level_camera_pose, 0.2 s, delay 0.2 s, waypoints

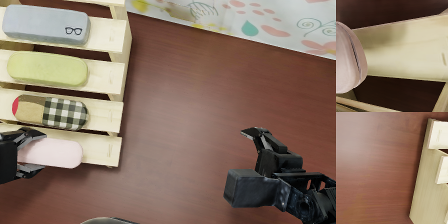R 140 726 98, -42 79 45, 17 -42 89, 80. L -272 813 120, 54 79 30, 12 -42 90, 60. Camera 932, 0 97 24, 100 0 0
R535681275458579545517458589080 L432703280554579530512458590060

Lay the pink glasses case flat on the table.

L452698274554579530512458590019
